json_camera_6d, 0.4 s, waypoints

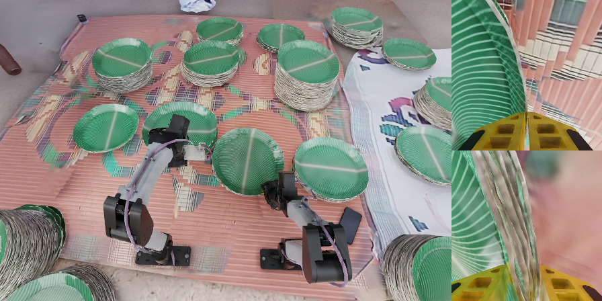R 166 168 1029, -32 -3 95, 34 93 15, 23. L -176 28 935, -6 22 97, 8 97 -22, 2. Camera 982, 0 -57 -82
{"right": {"position": [0.166, 0.168, 1.029], "rotation": [0.884, -0.371, 0.285, 0.341, 0.928, 0.149], "gripper": 0.023}, "left": {"position": [-0.176, 0.028, 0.935], "rotation": [0.995, -0.061, 0.074, 0.076, 0.973, -0.219], "gripper": 0.002}}

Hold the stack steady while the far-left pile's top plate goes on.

{"right": {"position": [0.166, 0.168, 1.029], "rotation": [0.883, -0.371, 0.286, 0.342, 0.928, 0.149], "gripper": 0.022}, "left": {"position": [-0.107, 0.054, 0.920], "rotation": [0.911, 0.344, -0.227, -0.386, 0.905, -0.177], "gripper": 0.000}}
